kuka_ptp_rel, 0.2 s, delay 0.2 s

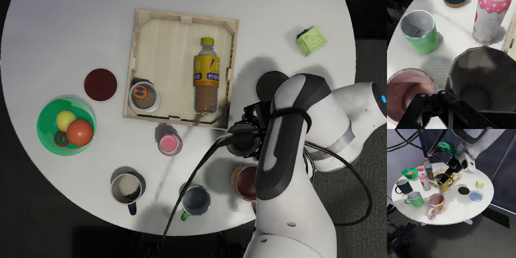R joints -15 44 -15 -87 36 96 31, 565 -159 149, -19 60 -77, 96 28 -2, 77. Camera 539 -33 1078, 5 -1 -100, 2 -100 1

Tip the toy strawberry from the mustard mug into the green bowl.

PTP_REL {A1 -1.97, A2 4.07, A3 0.82, A4 4.51, A5 0.30, A6 -1.95, A7 0.14}
GRIP(35.9)
